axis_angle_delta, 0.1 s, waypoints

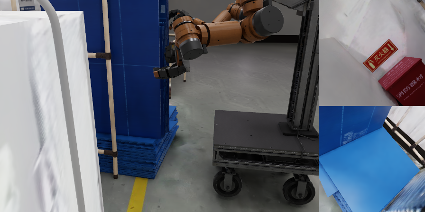R 653 -490 944, 67 21 -71, -20 97 10, 141, tips -94 -49 166, -174 -199 126, -152 -224 121, -38 -91 43, -18 -109 36. L 576 460 835, 90 25 -35, 25 -97 -5, 73, tips -95 68 154, -120 145 152, -95 164 151, -37 91 43, -18 109 35. Base. Camera 318 1776 1162, 17 -92 -34, -98 -18 0

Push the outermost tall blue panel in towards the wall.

right position: -0.3 2.1 -0.1; rotation: 0.80 0.15 0.58 4.1; gripper: 14.0; index: 0.0 0.0 0.0; middle: 0.0 0.0 0.0; ring: 0.0 0.0 -0.1; little: 0.0 0.0 0.0
left position: -0.2 -2.3 0.0; rotation: 0.15 0.84 0.52 2.0; gripper: 6.9; thumb: 0.0 0.2 -0.2; index: 0.2 -0.2 0.1; middle: 0.2 -0.3 0.1; ring: 0.0 0.0 -0.1; little: 0.0 0.0 -0.1
base: -0.1 0.0 0.0
